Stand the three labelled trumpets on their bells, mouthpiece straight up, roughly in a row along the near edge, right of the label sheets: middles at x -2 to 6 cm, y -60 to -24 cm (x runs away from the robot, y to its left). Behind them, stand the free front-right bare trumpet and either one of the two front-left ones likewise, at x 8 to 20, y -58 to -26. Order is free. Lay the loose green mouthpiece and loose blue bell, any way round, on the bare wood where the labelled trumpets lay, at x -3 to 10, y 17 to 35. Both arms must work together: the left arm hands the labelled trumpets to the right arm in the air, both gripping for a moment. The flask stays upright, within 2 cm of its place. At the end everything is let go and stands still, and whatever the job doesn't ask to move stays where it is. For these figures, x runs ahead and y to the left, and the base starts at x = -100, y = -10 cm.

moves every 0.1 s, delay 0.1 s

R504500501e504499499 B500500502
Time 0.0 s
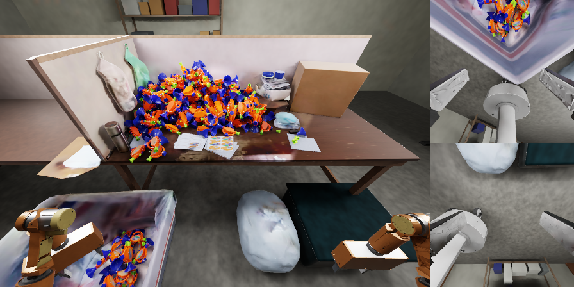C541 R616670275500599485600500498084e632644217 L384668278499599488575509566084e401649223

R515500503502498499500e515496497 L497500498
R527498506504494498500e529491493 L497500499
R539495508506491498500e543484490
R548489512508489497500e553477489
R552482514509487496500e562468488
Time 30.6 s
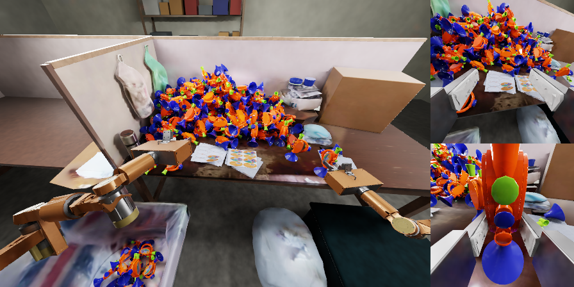C541 R631628364490514598599500511030e686550276 L467591363532528591594479473059e368607294

L460528528511501502500e437481484
L457537522509503505500e437477480
L453546515505505506500e439473477
L448555507502508508500e440470473
L445561499498508510500e445468471
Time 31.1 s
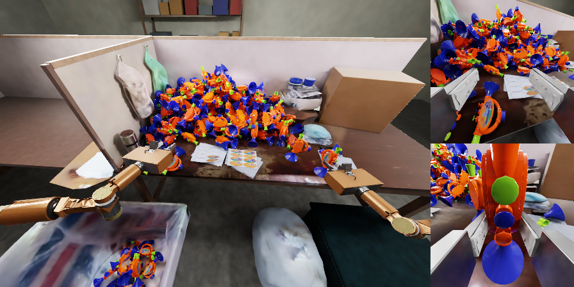C541 R631628364489514598599500511030e686550276 L445612373538518591592489463059e337596284

L441565492495507511500e453469471
L443561486493507510500e460471472
L449551484492505509500e469475476
L457540486493503507500e478480482
L473523491495502504500e487488489
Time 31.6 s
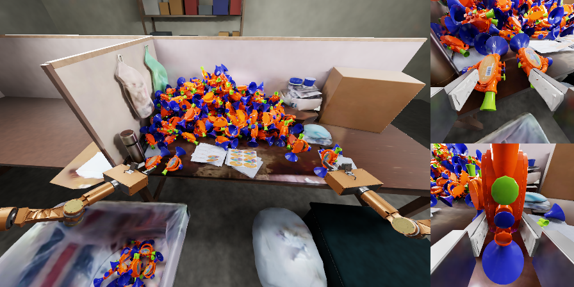C541 R631628364489514598599500511029e686550276 L417641367543535583589499454059e318583273

L489509496e495495495
L498502499
hold
hold
hold
R500505500 L501504503501500500492
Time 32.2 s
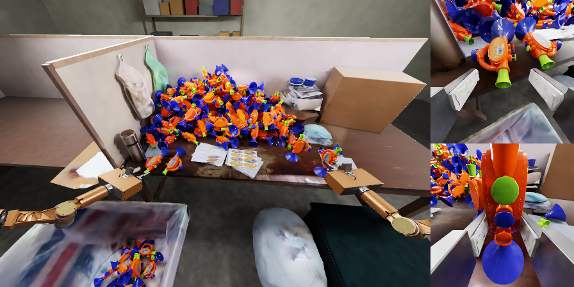C541 R631628364489514598599500511029e686551276 L415644366543538582589500454059e316581271

R500511500 L502508505501500500492
R499511500 L504509506500500500489
R500509500501499500490 L504508507500500500491
R500507500 L504506508500501499492
R500506500 L504505508500501500494
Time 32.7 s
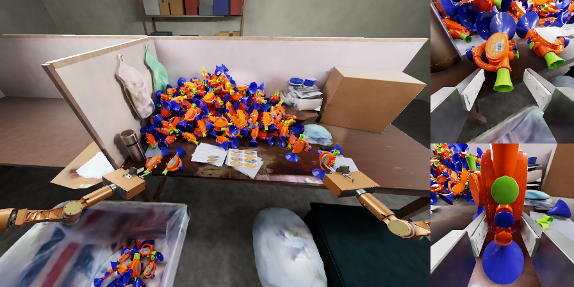C541 R631632364488514598599500512030e684553278 L417648369544537582588500453042e318584272

R499503500500500499523 L503503505500500500460
R500501500500500499523 L502500501500500500460
R500500500500500500515 L500500500500500500479
L500500500500500500481
L500500500500500500481
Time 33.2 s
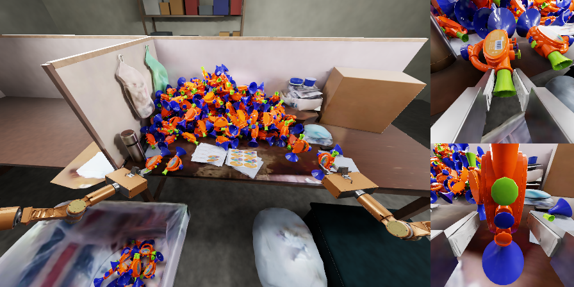C541 R631633364488513598599500512052e684553278 L417648370544537582588500453020e319584273

L500500500500500500481
R501495494 L500491501
R501490489 L500482502
R502485487 L502472502500499500490
R502481486 L505467502499498500490
R503478484 L516466498498493500490
R503475484 L526465495498489500490
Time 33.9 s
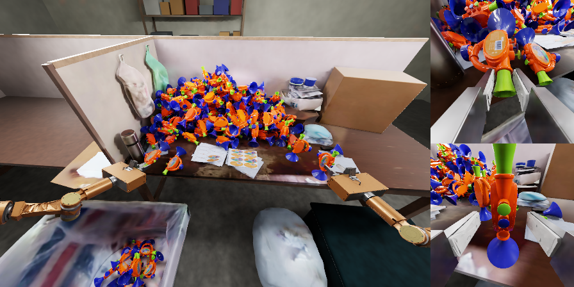C541 R631626357489514598599500512052e688549272 L419635371538539584591500459020e321580278

R501473486501501500500 L535469492497487500490
R499472488502501500500 L539471491496486500490
R499475490502500501500 L537474490496487500490
R499476491502500501500 L536475490497487500490e554518535
R498479493503500500507 L532478491498489500490e552517528
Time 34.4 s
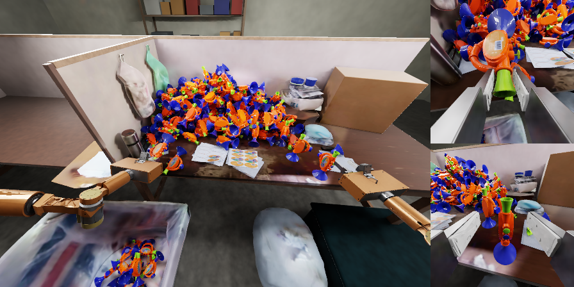C542 R631612351489511599599500511052e694543263 L437620366516545588599499483020e339583294

R497480494503500500507 L529482491497491499490
R499489497 L518489495498496500490
R500497500 L506496499
hold
hold
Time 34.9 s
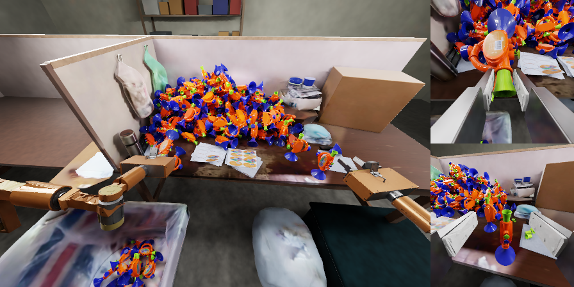C542 R630607349488509599599500512059e695541260 L445615363510547588599498490020e355587302

hold
L506498500501501500490e505503501
L524495501502505502490e517509504
L546491502502509504490e534517506
L563488500502511505490e548524507
L572486496503513506490e558527504
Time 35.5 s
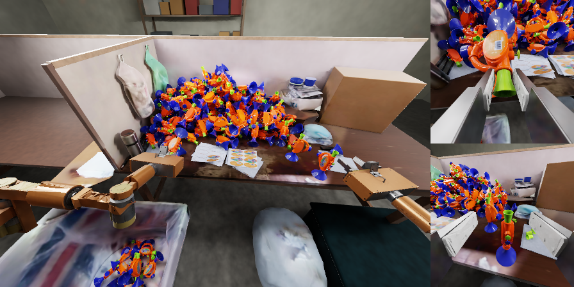C542 R629607349488509599599500512059e695542260 L462611364516545588598505479020e367593303

L576486492503513506490e562528499
L570488490501512505490e560526495
L562490488500511504490e555523491
L547493489500508503490e543517491
L528496493500504502490e527510493
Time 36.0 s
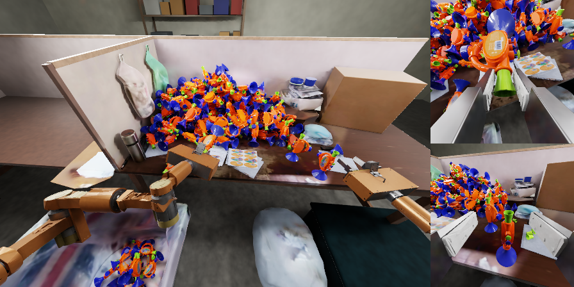C542 R630607349488509599599500512059e695542260 L496605359530544584590515460020e393604302

L511499497e511504497
L502500499
hold
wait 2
R496500501500499499500e500500501
R485500507502495495500e496502508
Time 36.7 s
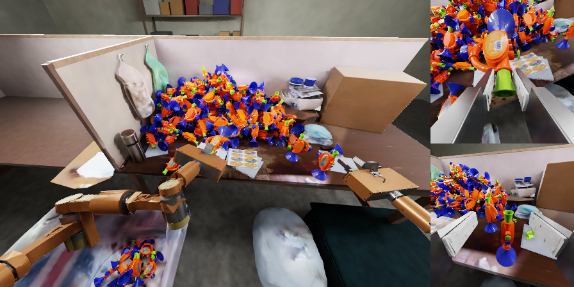C542 R629607349488509599599499512059e694542262 L498605358531544584590516459020e399606301

R469500514504491490500e491505518
R453500520506487485500e486508526
R439499523509483480500e481510533
R429499523512481477500e476510537
R418498522515479475500e469512542
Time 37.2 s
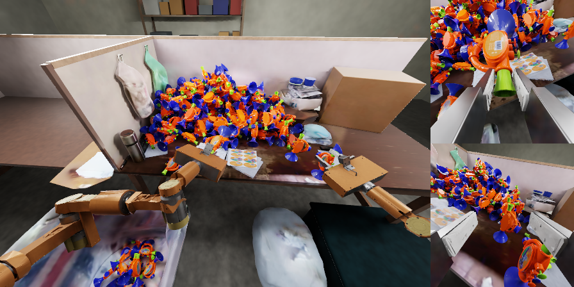C542 R603607360465503593587466534059e686546275 L498605358531544584590516459020e399606301

R414498518517479474500e465512542
R410498515520480473500e461512542
R406498511522480473500e456512542
R409499506523481475500e455510538
R413498502525483476500e454510534
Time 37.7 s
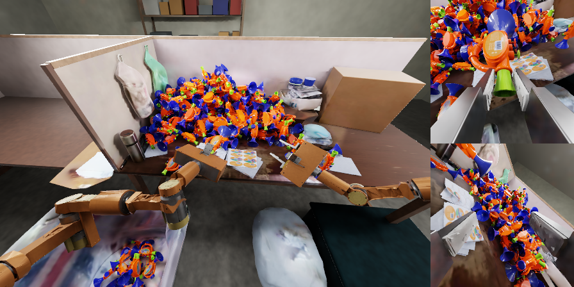C542 R556607367432498573541416536059e666552296 L498605358531544584590516459020e399606301

R420499500525485478500e455508529
R426499497523486481500e456506525
R438498496520489484500e462505520
R448498495517491488500e467504515
R462498496513494492500e475503511
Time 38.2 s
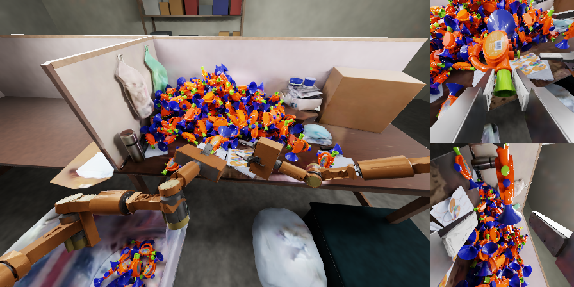C541 R520606366416498554504400503059e647556308 L498605358531544584590516459020e399606301

R477499497507497495500e485501506
R491499499502499498500e495500502
hold
hold
hold
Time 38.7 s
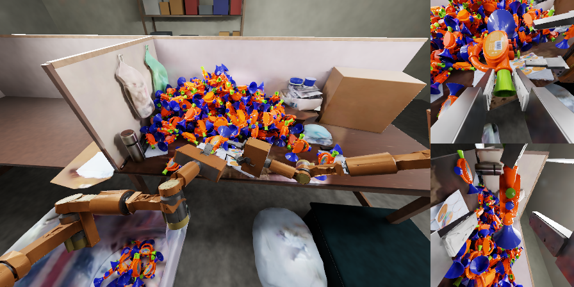C541 R514606366414499552500400497059e641556311 L498605358531544584590516459020e399606301

hold
R496497503
R491495506501499500500
R489493507
R491494506
R491496506
R489498507
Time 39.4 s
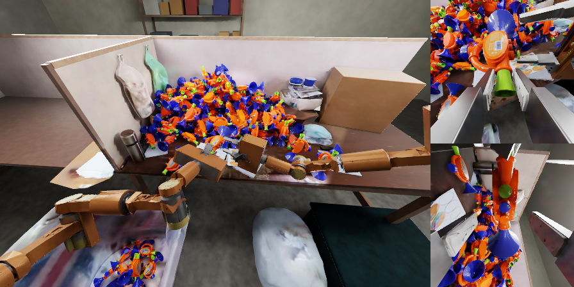C541 R509603369414498551499400495059e637556312 L498605358531544584590516459020e399606301

R487500506
R490500504
R491499505
R489499506
R491500505
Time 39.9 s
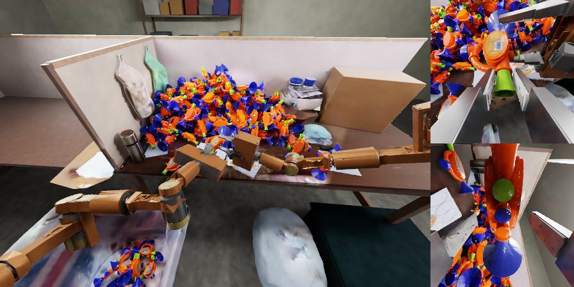C541 R504603372414498551499400495059e633556314 L498605358531544584590516459020e399606301

R496500502501500500460
R499500500501500500460
R500500500500500500461
R500499500500500500471
R500499500500500501471
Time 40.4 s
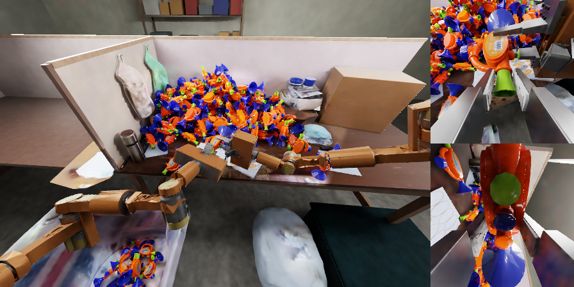C541 R503603373414498551499400495030e631556314 L498604358531544584590516459020e399606301

R500500500500500501471
hold
hold
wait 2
L500500500500500500516
L500500500500500500516
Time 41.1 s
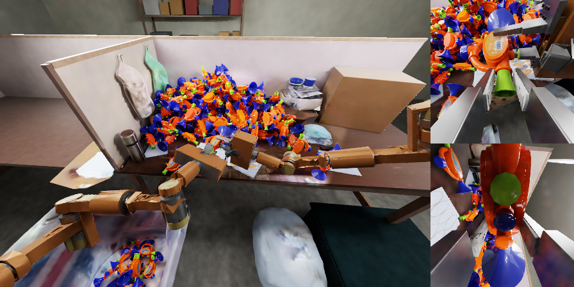C541 R503603373414497551500400494030e631557314 L498604358531544584590516459026e399606301

L500500500500500500509
hold
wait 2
R500490499 L497485491
R500480499 L494471482
R500472499 L493459477501501500523
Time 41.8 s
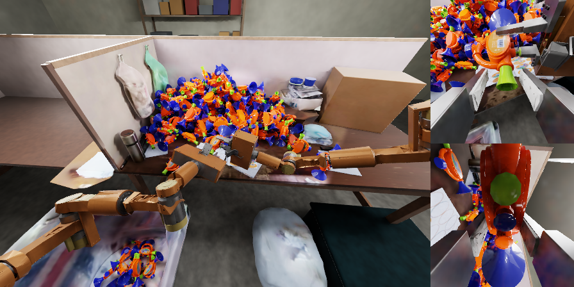C542 R503600373414497551500400495030e632555314 L497599355531545584590516459036e400605301

R500467498 L492455474500501500523
R500480499 L496472485500500499506
R501494500 L500492496
hold
hold
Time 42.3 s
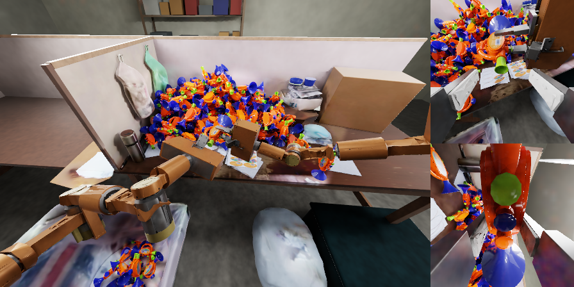C541 R503589373414496551501400494030e635551313 L495587348532544584590516458059e403601304

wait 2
R505502500496501503490e503504499
R518506501487505512490e513516495
R540513504475511523490e526531488
R563521508466516533490e537540481
R588532511461521539490e545544472
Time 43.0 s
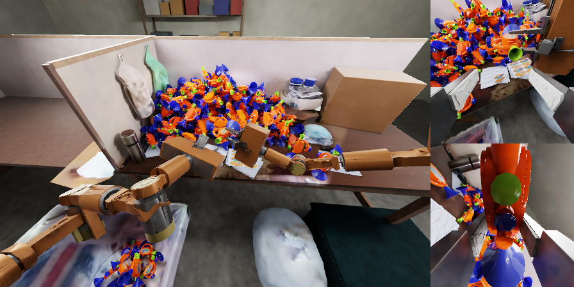C541 R518594375425489565534409524030e645560307 L495588348531544584590516458059e403601304

R608542510461527541490e550542464
R624550506464531541490e551536458
R628554496469533538490e548527456
R626553486474533533490e544517457
R609547478480529525490e537508462
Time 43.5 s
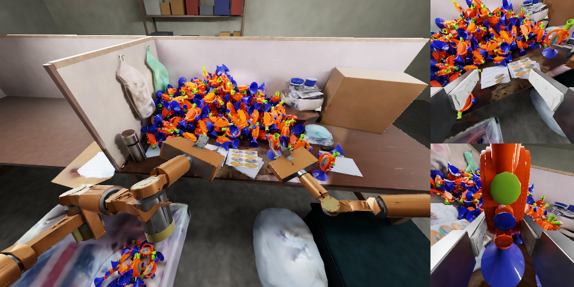C541 R581619375478503598596481522030e667576289 L495588348532544584590516458059e403601304

R584533478486523517490e528502471
R550520484492514509490e516500483
R519508493497505503490e506500493
R503502499
hold
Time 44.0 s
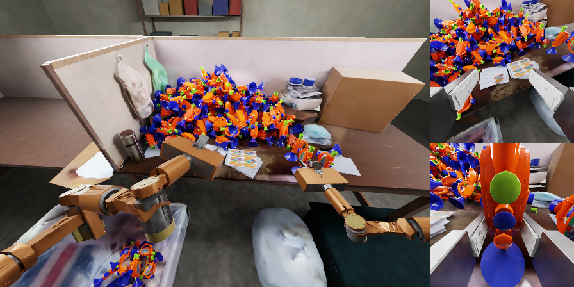C541 R605629368499515599600499501030e677578279 L495588348531544584590516458059e402601304

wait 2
L498502503e496501499
L491510511500498498500e485506497
L482520520501496494500e471513492
L472530527501496493500e457518487
L463538531501496493500e447520481
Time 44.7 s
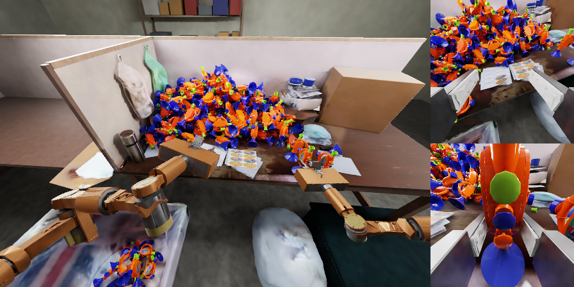C541 R605629368499515599600499501030e677578279 L489595355531541586592509462059e391605300

L455545531502495492500e440519476
L450549527503497493500e436516471
L444553521502499496500e432511467
L442555514501500498500e434505465
L444552506501502499500e438499464
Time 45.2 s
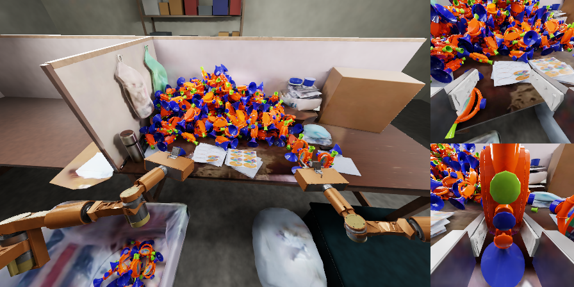C541 R605629368499515599600499501030e677578279 L463620369533534588594499466059e360612286

L446551498499504501500e442494464
L451547492498504502500e450490468
L459540489498504502500e460488473
L469529490498504502500e470489480
L481517494498502502500e483493488
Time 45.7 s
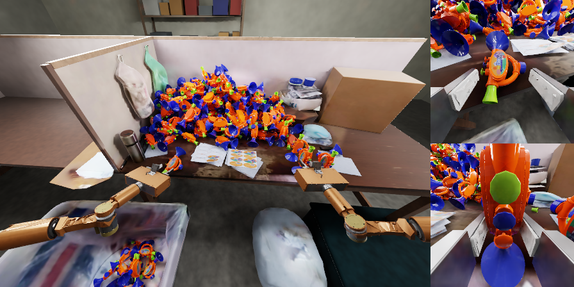C541 R605629368499515599600499501030e677578279 L440642366538537585591500459059e336609272

L492507498e494497496
hold
hold
hold
hold
R500505500 L501504503500500500491
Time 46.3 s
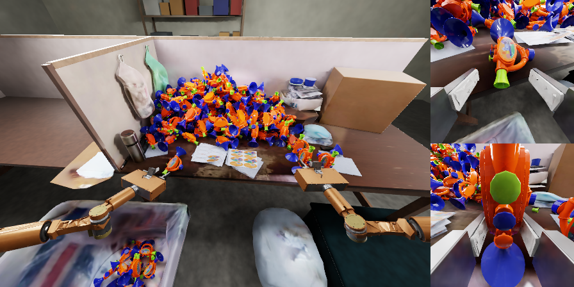C541 R605629368499515599600499501030e677578279 L438644365538538584591500459059e333608270

R500511500 L501509506500501499491
R499511500 L501509507500501499490
R500509500 L502507507501500500492
R500506500 L503505508500500500492
R500505500 L504505509500500500493
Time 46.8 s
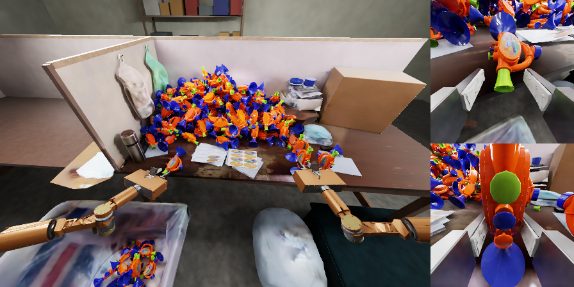C541 R604632368499514599600500501030e676580280 L439648369540537584591499458042e335609271

R500503500501500500523 L502503505500500500460
R500501500501500500523 L501500501500500500460
R500500500500500500515 L500500500500500500480
L500500500500500500481
L500500500500500500481
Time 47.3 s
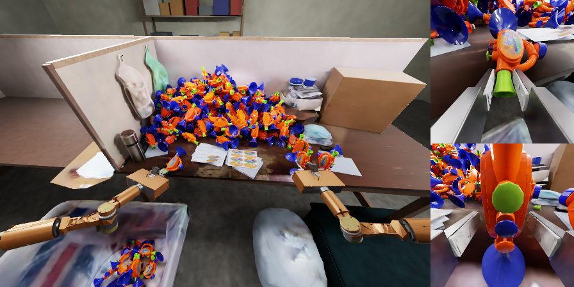C541 R604633368499513599600500501052e676580279 L440649370539537584591500458020e336609272

L500500500500500500481
R500494493 L500489501
R500488486 L501479502
R499482482 L505467502499498500490
R499478481500499500500 L510460502499496500490
R497474482502497500500 L524461499497491500490
R495470482503496500500 L536463496495486500490
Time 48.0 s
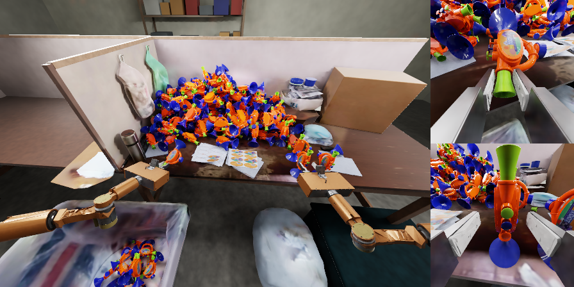C541 R603624359497513599600500503052e679576278 L443633371531540586594499466020e343606280

R492471485503494500500e508480498 L540469494494485500490
R490472488504493500500e508479499 L543469493494485500490
R490474492505493500507 L539474493495487500490
R489478493504493501507 L535476495496489500490
R495489496502496500500 L520487497497494500490
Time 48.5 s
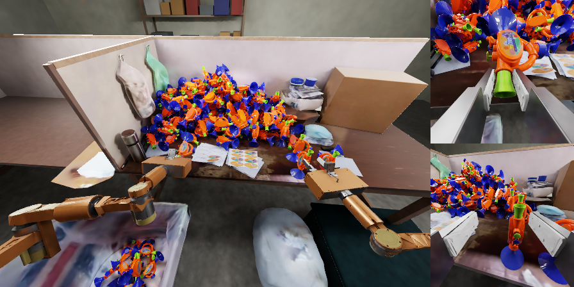C541 R598610353485506599599499515059e683569276 L463619367509549587600498491020e373609295

R499497499 L508495499
hold
hold
hold
L507499501500502501490e505502500
L529498503500505502490e523506499
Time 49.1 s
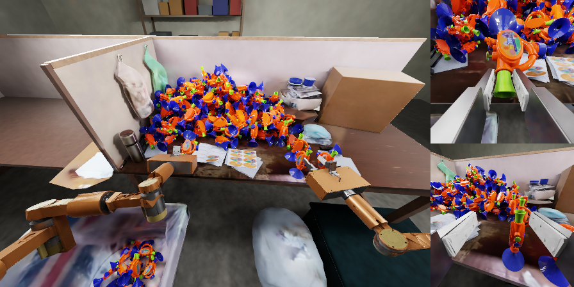C541 R597609352484505598599499517059e684567275 L466617367508550586600498491020e385610297

L557496503500509503490e547510497
L580495500500513504490e565512493
L595495493499516505490e578511487
L601494486499518506490e582508480
L598495479499517506490e580504475
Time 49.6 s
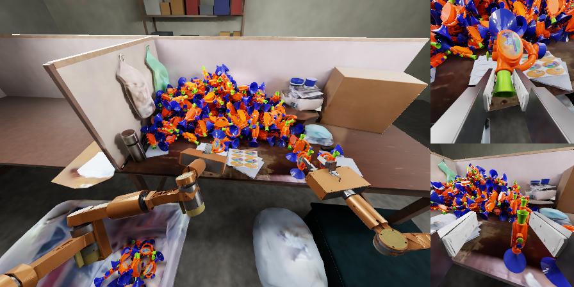C541 R597609352484505599599499516059e684567275 L507614366525552582594508467020e413613292

L585497474499515505490e568500474
L569498475499513504490e553498476
L542498482499509502490e532498484
L517498492499503500490e513499493
L503500499
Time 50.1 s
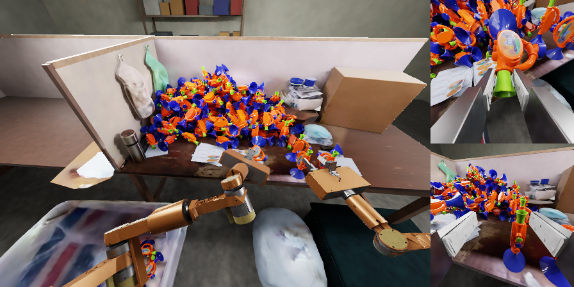C541 R597609352484505599599499516059e684567275 L537613355537555575585513449020e438614282

hold
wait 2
R496500502502498497500e498501503
R484501506508494487500e491502511
R469503510516489475500e483503521
R453505511523484465500e475502529
